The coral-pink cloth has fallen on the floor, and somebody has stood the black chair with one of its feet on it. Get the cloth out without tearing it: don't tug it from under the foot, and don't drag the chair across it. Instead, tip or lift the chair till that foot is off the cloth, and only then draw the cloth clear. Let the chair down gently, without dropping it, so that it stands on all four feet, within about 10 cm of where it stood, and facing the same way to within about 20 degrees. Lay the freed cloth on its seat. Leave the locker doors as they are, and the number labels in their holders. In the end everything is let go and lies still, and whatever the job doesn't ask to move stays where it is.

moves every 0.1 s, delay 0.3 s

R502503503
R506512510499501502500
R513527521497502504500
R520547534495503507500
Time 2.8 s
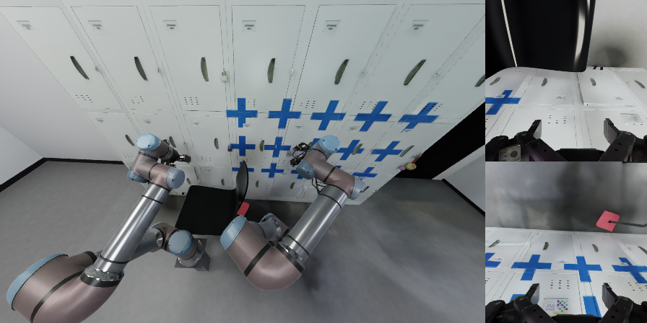C545 R587660395500588547400499502088 L407656400502586551400500504087

R525569546493504509500
R526593555492505512500
R523617561490506513500
R516597548492505511500
R508614546490505512500
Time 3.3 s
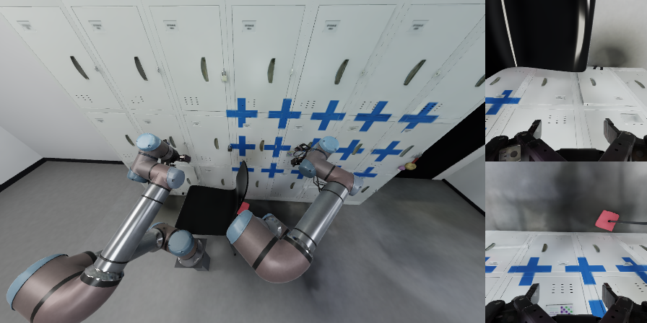C545 R592669403497590544400495504088 L407656400502586551400500504087

R497632542488506512500
R495608532490505510500
R484629528488506511500
R472646519486507511500
R475619512488506509500
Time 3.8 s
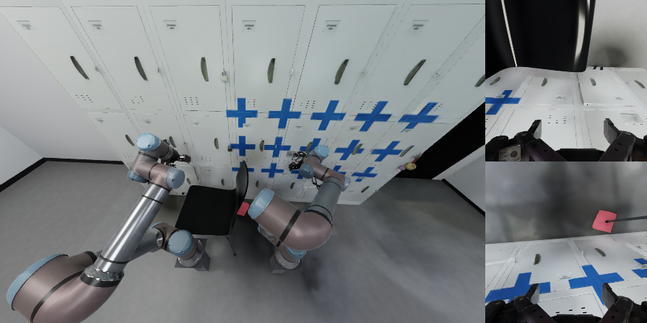C545 R596702419488593536402483511088 L407656400502586551400500504087

R463636502486506510500
R470599497489505507500
R458616487487505508500
R446628473485506508500
R454605475487505506500
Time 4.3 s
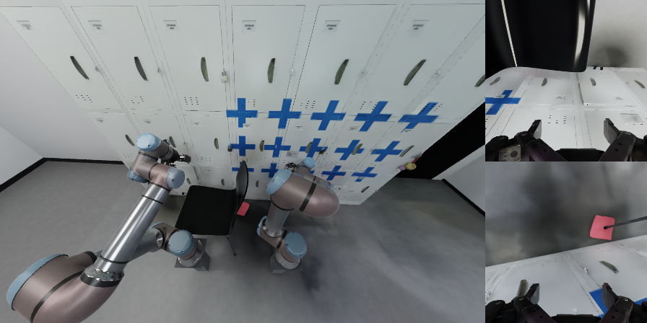C545 R590741425480595524405475520088 L407656400502586551400500504087

R444613461485506506500
R439612449484506506500
R450588456488505505500
R446587446487505504500
R445581440487505504500
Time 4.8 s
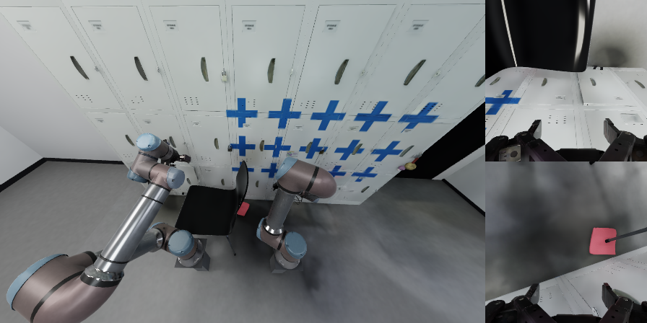C545 R576775418474596512409471529088 L407656400502586551400500504087

R444577434486505503500
R448568434486505503500
R456555440488504502500
R467539454491503502500
R479525469494502501500
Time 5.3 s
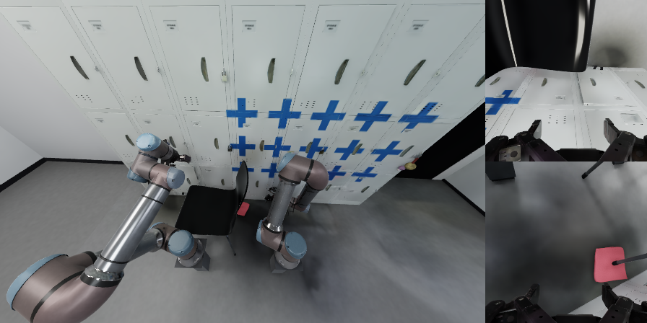C545 R560802402470595501412472538088 L407656400502586551400500504087

R488514481497501500500
R494507490
R497504495
R498502497
R499501498
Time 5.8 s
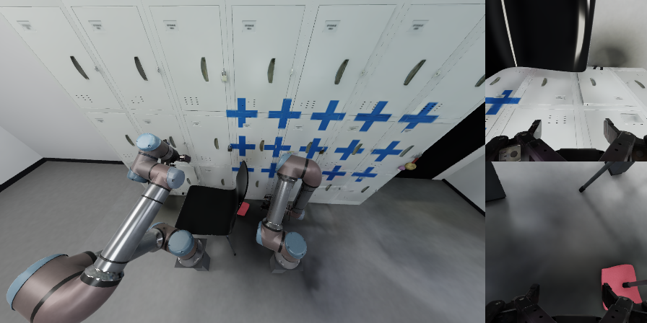C545 R551813390468595493414474543088 L407656400502586551400500504087

hold
hold
hold
hold
hold
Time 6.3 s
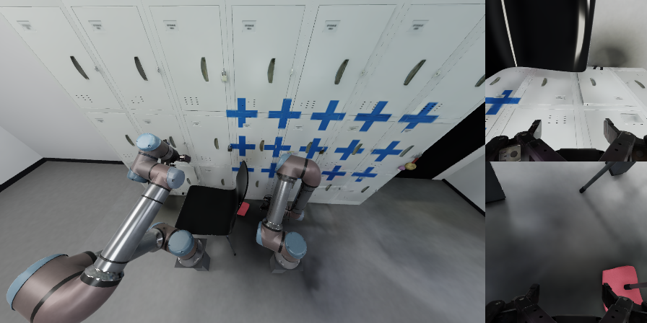C545 R550814388468595493414474543088 L407656400502586551400500504087

L504500501
L514498504497500499500
L531497508494500499500
L552494512490501498500
L574492513486501499500
L596491511483501500500
L614490506481500503500
L630489497481500506500
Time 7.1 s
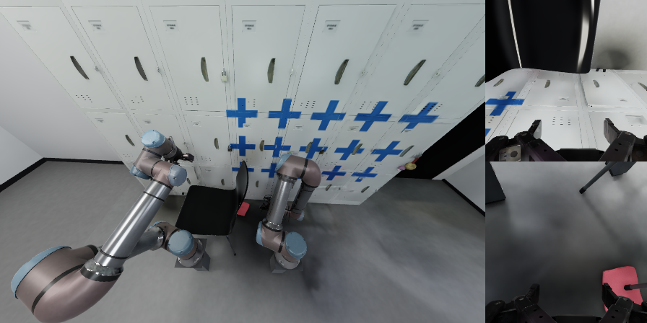C545 R550814388468595493414474543088 L414656402503588547400501504087

L603492494486500506500
L611491484487500508500
L616491472488499511500
L628491459489499514500
L602493464492499512500
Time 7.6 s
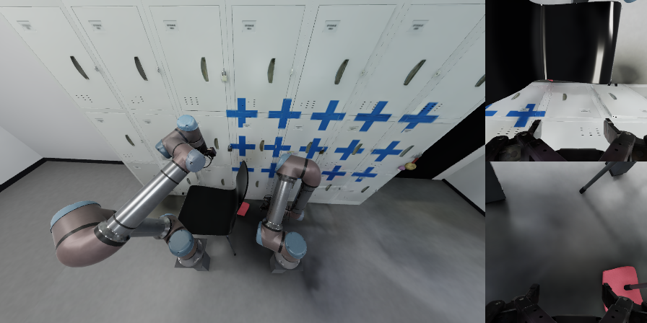C545 R550814388468595493414474543088 L446653404501595530400499505087

L603493453494500513500
L601494445497500514500
L602494435499500516500
L598494429501500516500
L586495430503501515500
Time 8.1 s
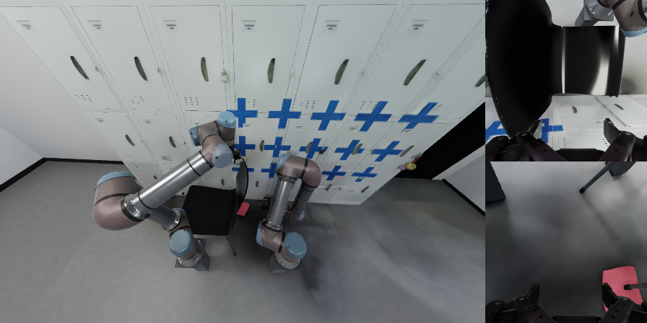C545 R550814388468595493414474543088 L480651394489597520401488505087

L569496437504501512500
L550497451504501509500
L531498468503501506500
L518499481502500503500
L509499490
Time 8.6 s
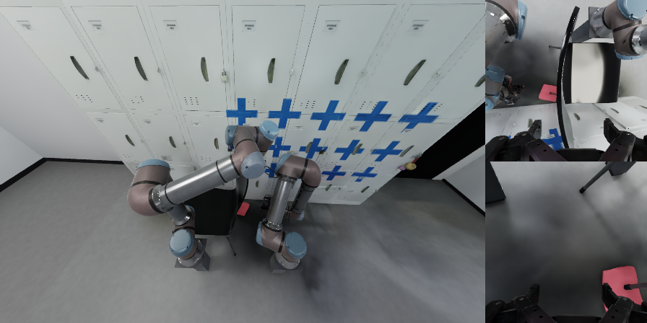C545 R550814388468595493414474543088 L507650375474594520404473505087

L505499495
L502499498
hold
hold
hold
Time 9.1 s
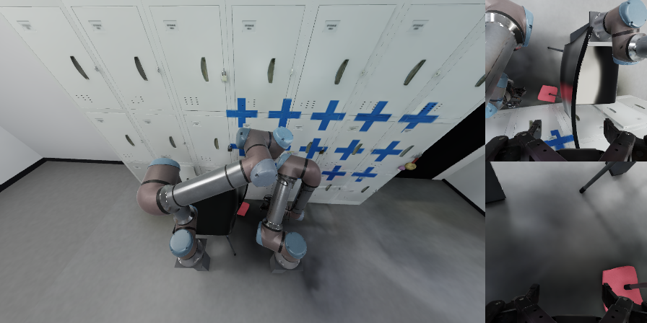C545 R550814388468595493414474543088 L513649368471593522405469505087

hold
R498502502 L499503500
R496504503 L498505500
R493507506 L496510499500500500491
R491510509501500500500 L494514498500500500491
R489512510 L492517498500500500485
R488514512 L491519498500501500485
R487514512502500499494 L491520497500501500485
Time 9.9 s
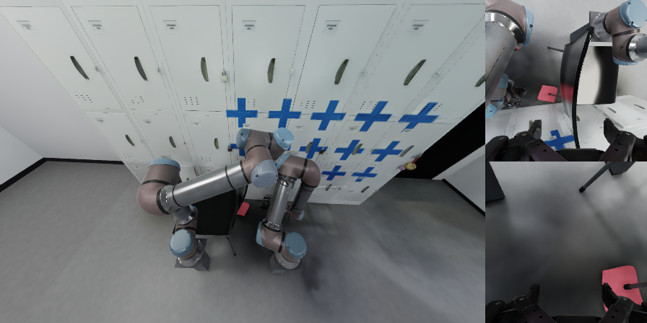C545 R549814389468595493414474543088 L513650368471593522405469504087

R487515512502499499494 L490521497500501500488
R487515512502499499492 L490521497500500500486
R487515512 L490521498500500500489
R487515512502499499495 L491521499500500500486
R486515512 L492521499500500500489
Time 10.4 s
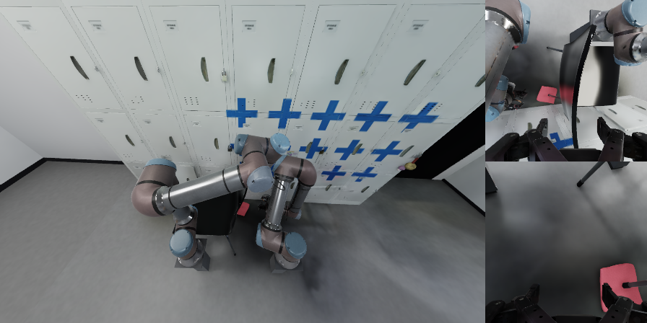C545 R546818393469595495413474543086 L511656367471593523405469505071

R486514512 L492522500500500500487
R486514512 L492522500500500500489
R487514512502500500500 L492522501500500500486
R487515512 L492522501500500500489
R487515512502499499495 L492522502500500500486
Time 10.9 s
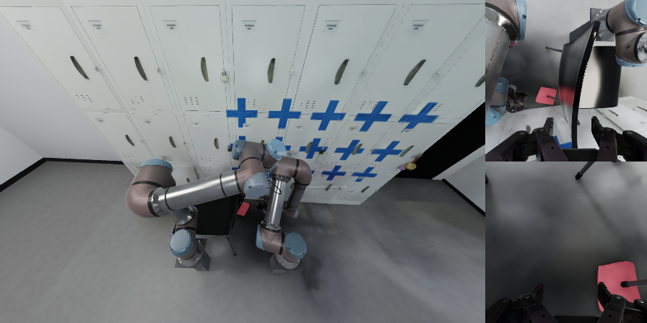C545 R542822396470595496413474541078 L508662367470593523405469505056

R487515512502499499495 L492522502500500500488
R486515512502499499493 L493519502500500499489
R487515512 L494517502500500499491
R487515512 L495512501500500499460
R487515512502500499500 L496508501500500500462
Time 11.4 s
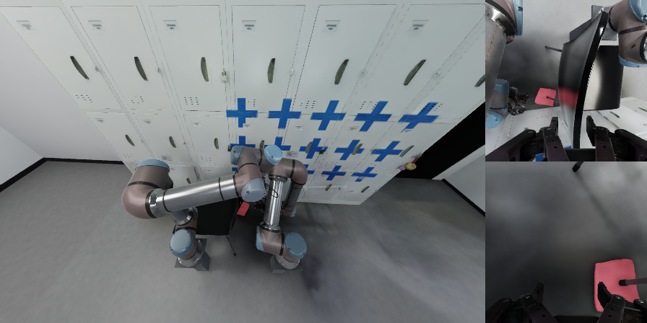C545 R538827400470595498412474541076 L506668367470593523405469505042

R487515512 L497504501500500500464
R487514512 L498502501500500500465
R487515512502499499495 L499501501500500500476
R487515512502499499495 L499502500500500500487
R487515512502499499493 L498501501499500500486
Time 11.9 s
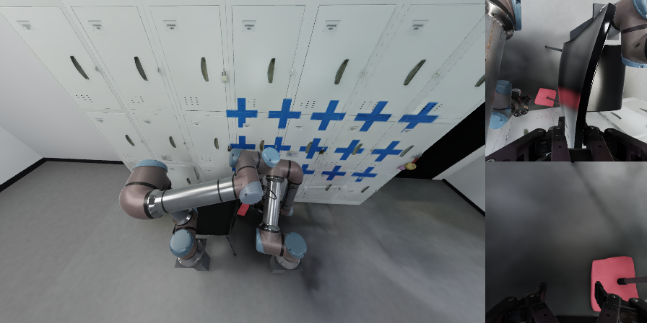C545 R534831404471596499412474540071 L505672367471593523405469505018

R487515512 L497500503499500500486
R487515512 L494499507
R487515512501499499500 L491498510498500499490
R487515512 L488496514
R487515512502499499500 L486495516497500498490
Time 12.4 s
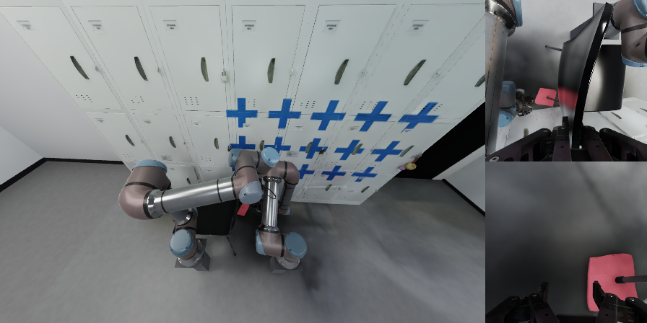C545 R531835408472596501412474539065 L505672368471593523405469505013

R487515512502499499495 L485494517497500498490
R487514512502499499495 L484494517497500498490
R487514512502500499493 L483493515498500498490
R487515512 L482492513
R487515512502500499500 L481491509499500498490
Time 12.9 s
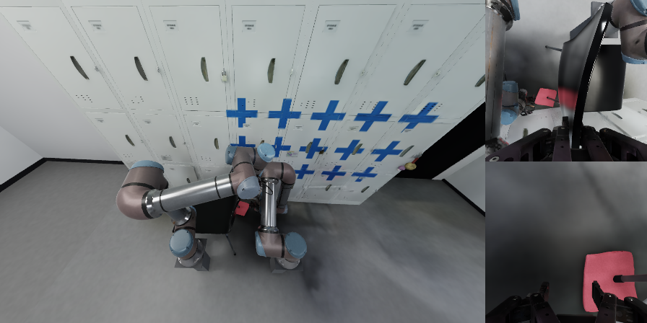C545 R527839412473596502411474537064 L502671372473594521404471505013

R487515512 L480489506
R487515512 L478488505499500498490
R487515512502499499500 L477488504
R487515512502499499495 L476488503499500498490
R487515512502499499495 L476488502
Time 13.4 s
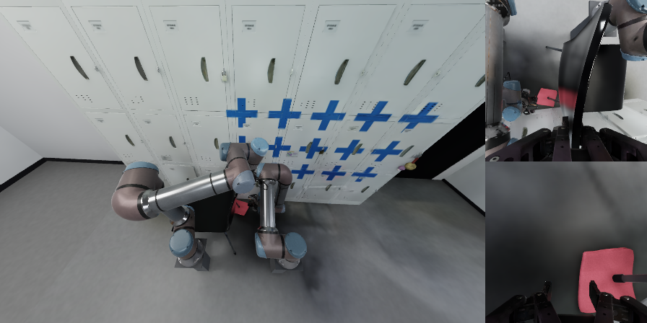C545 R523844415474596504411474537057 L497668375475595519404474506013

R487515512502499499493 L475488502500500498490
R487515511 L475489502
R490512508 L480492502
R490511508 L481492502500500499490
R491511508 L482493501
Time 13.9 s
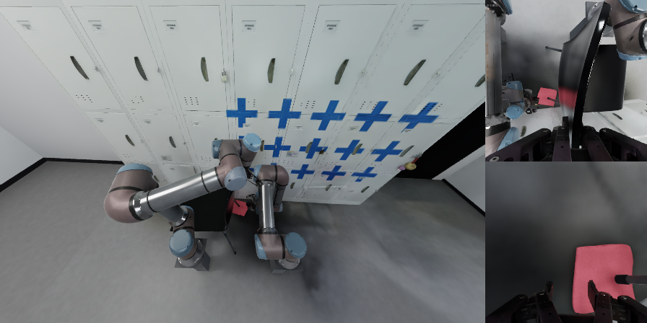C545 R519848419474596506410474535053 L492664376478596519403477506013

R492509507 L483493501500500499490
R492510507501500500500 L483493501
R492509506 L483494501499500499490
R492509506 L484494501
R493508505501499499500 L486495501
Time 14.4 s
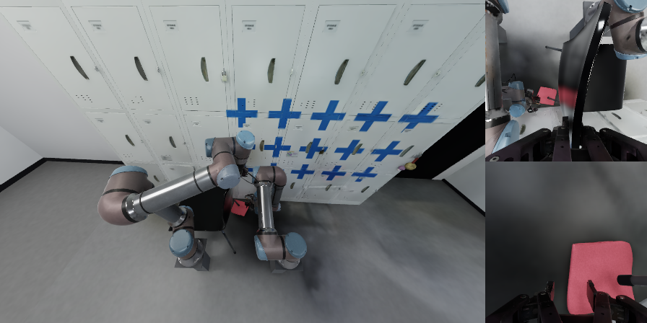C545 R516851422475596507410474535050 L487662376480596519403478506013

R494507505501499499495 L486496501499500499490
R494507504501499499495 L487496500
R495507504501500499495 L487496500
R495507504 L488497500
R495506504 L488497500
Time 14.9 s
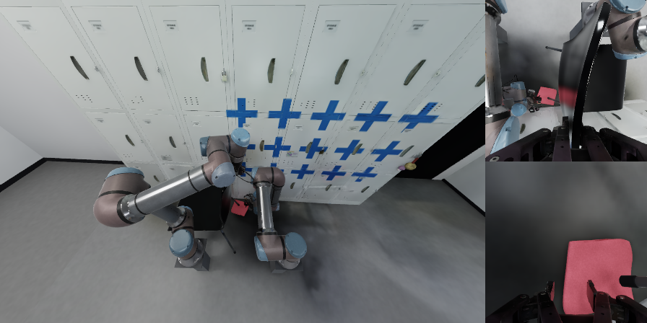C545 R514853424475596508410474534050 L484659376482597519402480506013

R496505503 L490498500
R497504502 L490498500
R497504501 L491498500500500500490
R498504501 L491498500
R498503501 L491498500
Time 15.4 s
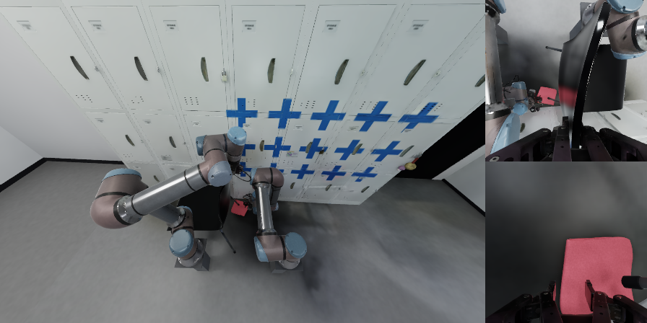C545 R513855426476597509410474534045 L481658376483597519402481506013

R498503500 L491499500
R498503500 L492499500
R498503500 L492499500
R499503500 L492499500
R499503500 L492499500
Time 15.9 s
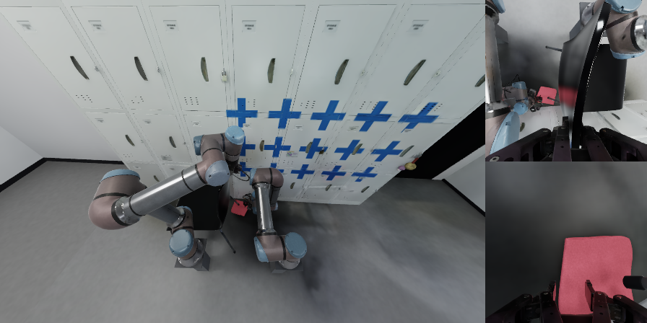C545 R512855426476597509410474534045 L480657377484597519402482506013

R499502500 L492499500
R499502500 L492499500
L492499500500500500490
L492499500
L492499500
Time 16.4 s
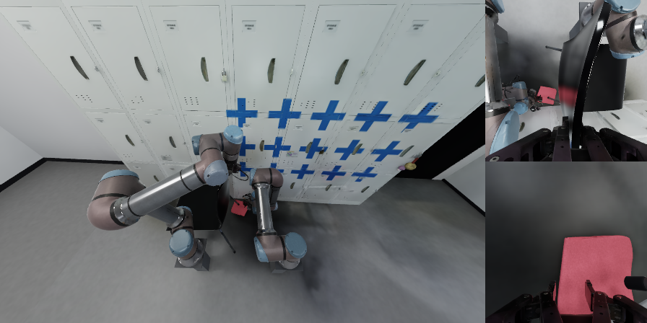C545 R512856427476597509410474534045 L479657377484597519402483506013

L493500499
L494500499
L495501499
L496501499
L496501499
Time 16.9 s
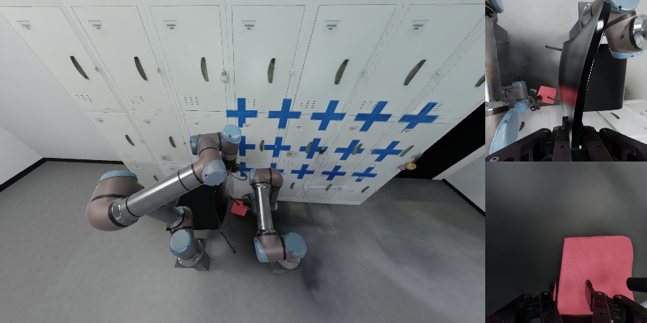C545 R511856426476597509410474534045 L478656377485597519402483506013

L496501500
L496501500
L496501500
L496501500
L496502499
L496502499
L496502499
L496502499
L497502499
R500502500 L497502499
R500504500501501500500 L497502500
R499509501501503500500 L497502500
R499514500500505500500 L497502499
R499517501500507500500 L497502499
R498518501500507500500 L497502499
R498518501500505500500 L497502499
R497518501500504500500 L497502499
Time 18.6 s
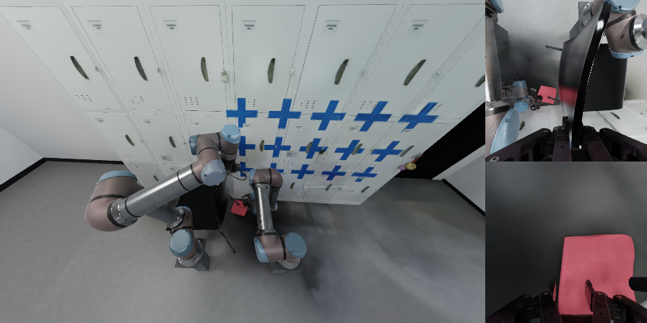C545 R511858427476597510410474536045 L477656377485597519402484506013

R497517500 L497502499
R496517500 L497502500
R497514500 L497502499
R497512500 L497502499
R498509500500500500460 L497502499
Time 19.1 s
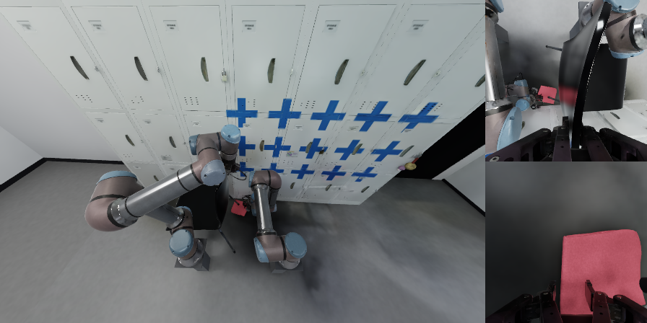C545 R511863427476597511412474540045 L477656377485597519402484506013

R498506500500500500460 L497502499
R499504500500500500460 L497502500
R499503500 L497502500
R499502499499500500469 L497502500
R500502499499500500485 L497502499
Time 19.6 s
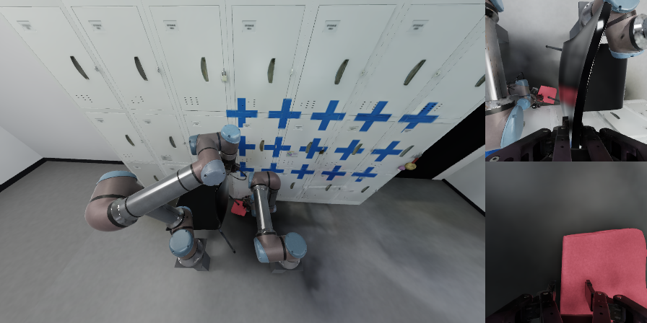C545 R510866427476597511413474541038 L477656377485597519402484506013

R499501499499500500491 L496502499
R499501499500500500491 L496502499
R500501499500500500491 L496502499
L496501499
L497502499
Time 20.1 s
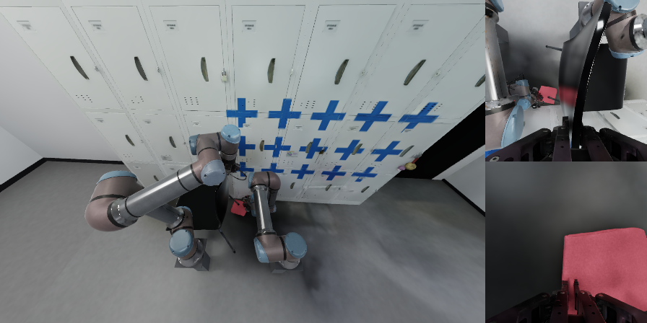C545 R510866428477597511413474541009 L477656377485597519402484506013

L497502500
L497502500
R504498496 L496502499
R508497492 L496502499
R511496489 L496502499
R514495487 L497502499
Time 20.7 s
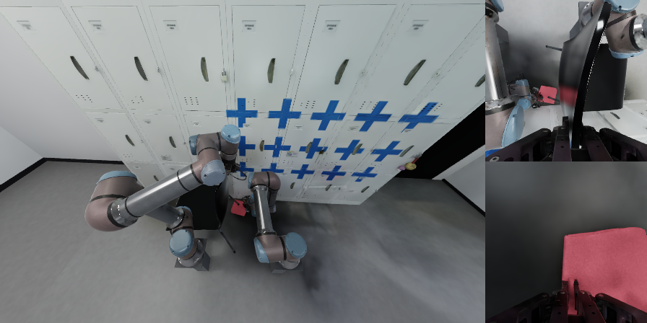C545 R510867427477597511413474541009 L477656377485597519402484506013

R516494486 L497502499
R517493486 L497502500
R515493489 L497502500
R515493489 L496502500
R515493488 L496502499
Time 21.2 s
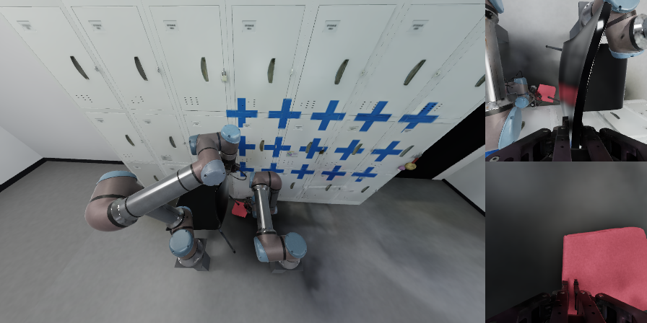C545 R513866423477597511412474541009 L477656377485597519402484506013

R516492487 L497502499
R514493489 L497502499
R515493488 L497502499
R515493488 L496502499
R516493487 L496502499
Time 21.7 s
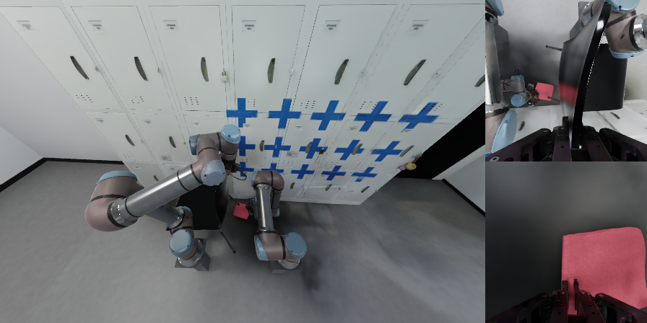C545 R518865419477597511412474541009 L477656377485597519402484506013

R515493489 L496502499
R515492489 L497502500
R514491490 L497502500
R513490490 L497502500
R513489491 L497502499
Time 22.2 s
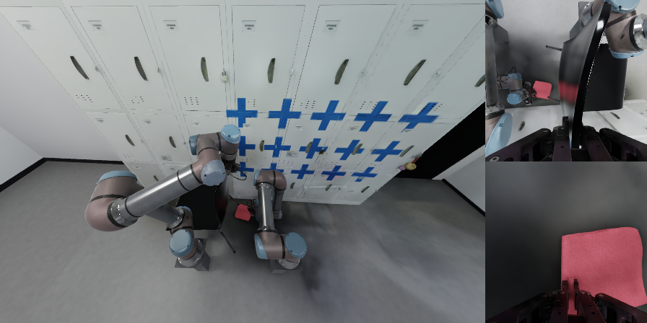C545 R522863415477597511412474541009 L477656377485597519402484506013

R510491493 L497502499
R511490493 L496502499
R512489492 L496502499
R513487490 L496502499
R512488491 L496501499
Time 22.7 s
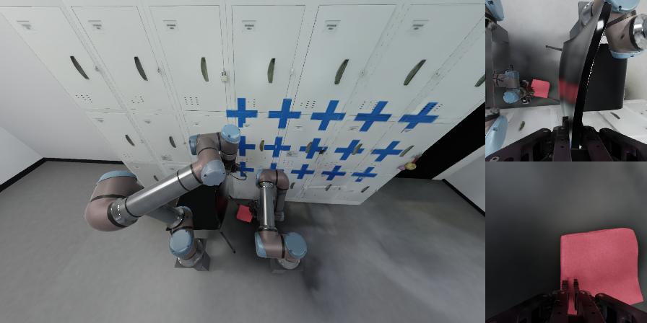C545 R526861411477597511413474541009 L477656377485597519402484506013

R513488490 L497501500
R513487490 L497502500
R513488491 L497502499
R510490494 L496502499
R507493497 L496502499
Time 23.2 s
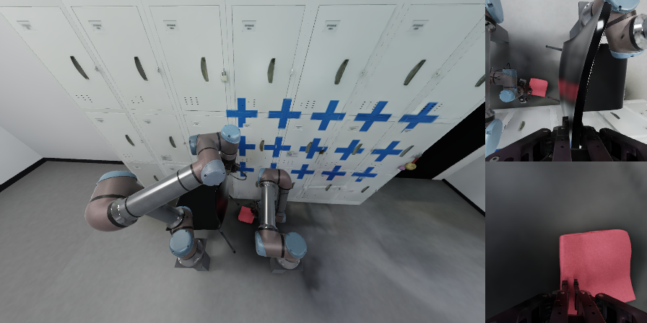C545 R529858408476597511413474541009 L477656377485597519402484506013

R504495499 L496502499
R502497501 L497502499
R501498501 L497502500
R500499502 L497502500
L497502500
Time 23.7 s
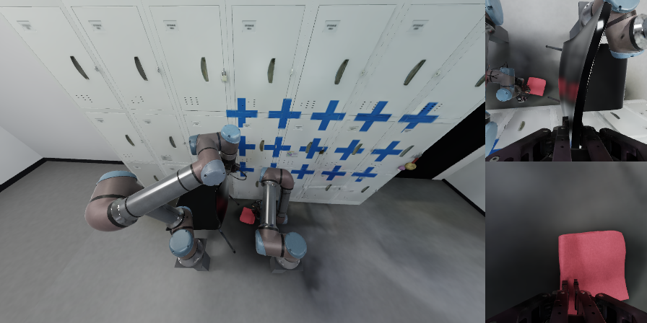C545 R532856405476597511413474541009 L477656377485597519402484506013

L496502499
L496502499
L496502499
L496502499
L497502499
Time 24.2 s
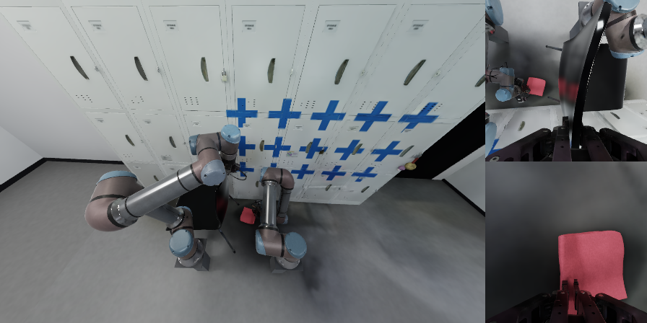C545 R533855406477597511413474541009 L477656377485597519402484506013

L497502499
L497502500
L497502500
R502497498 L502504499
R504495498 L507507499499500503490
R507490497 L511509499499500503490
R509485497499499500491 L515511498499500504490
R511482497 L516512498500500504490
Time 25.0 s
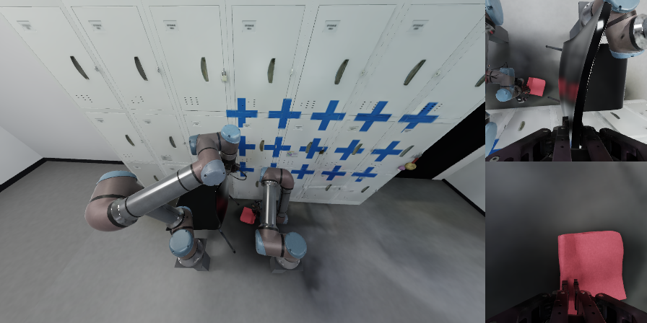C545 R532855406477597511413474541009 L478656377485597519402484506013

R512480497 L517513498500500504490
R513479497499500501491 L517513498500500504490
R513479497 L517513499500500504490
R513478496 L517513499500499504490
R513478496499500501491 L517513499500499504490
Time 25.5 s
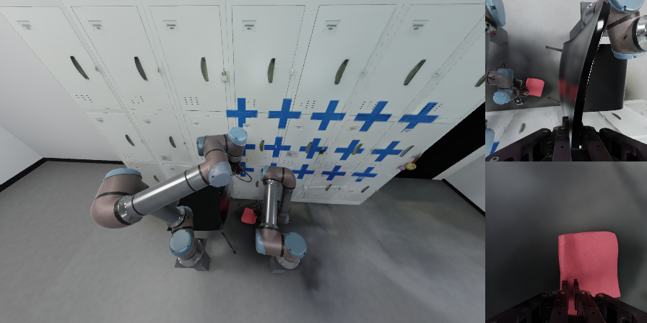C545 R535851405476597510412474541009 L483659376483597519402481507013

R513478496 L517514499500499504490
R513478496 L517514499500500504490
R513479496499499501491 L517514499500500504490
R513479496 L517514499500500504490
R513479496 L517514500500500504490
